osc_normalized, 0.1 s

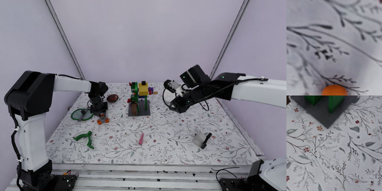R 297 -137 197, 41 39 -83, 71 -70 2, 48. L 367 294 21, 0 0 -100, 30 -95 -1, 26. Camera -74 2 598, 74 3 -67, 2 -100 -2

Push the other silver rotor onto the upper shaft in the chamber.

[0.000, 0.000, 0.000, 0.000, 0.000, 0.000, -0.04, 0.003, -0.001, 0.070, -0.004, -0.006, 0.001, 1.00]
